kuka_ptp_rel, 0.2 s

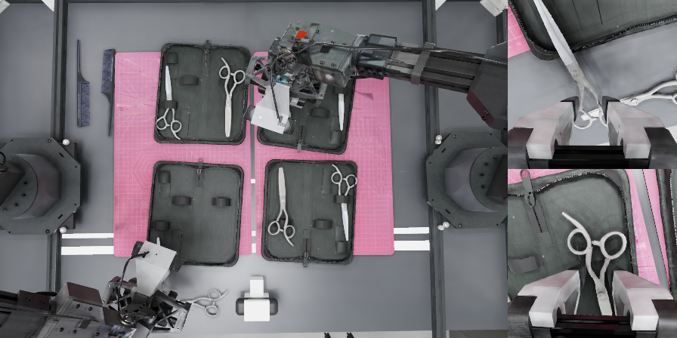R joints -28 30 1 6 64 -100, 179 -62 31, -13 0 -99, 33 94 -4, 22. L joints -37 10 30 -5 48 -104, -221 200 37, -6 1 -100, -35 -94 1, 24. Camera -3 1 700, 5 0 -100, -1 -100 0

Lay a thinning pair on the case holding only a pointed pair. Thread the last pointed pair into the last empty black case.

R: PTP_REL {A1 0.01, A2 0.11, A3 0.00, A4 -0.01, A5 -0.06, A6 -0.01}
R: GRIP(0.0)
L: PTP_REL {A1 -0.08, A2 0.01, A3 -0.05, A4 0.00, A5 0.09, A6 -0.09}
L: GRIP(0.0)
